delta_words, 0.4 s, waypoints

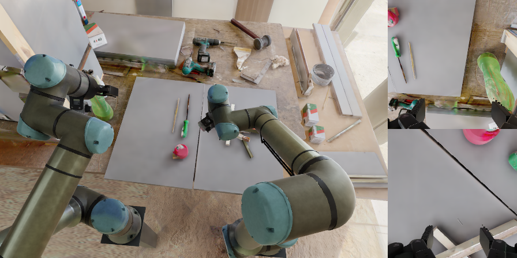R 133 941 541, 9 99 6, -56 0 83, 65. L -312 647 525, 5 86 50, -100 2 6, 88. Camera 1151, 2 86 51, 100 -2 0

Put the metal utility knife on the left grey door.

R right 153 down 6 away 52 tipnear 2 cw 28 tipleft 7 open 1
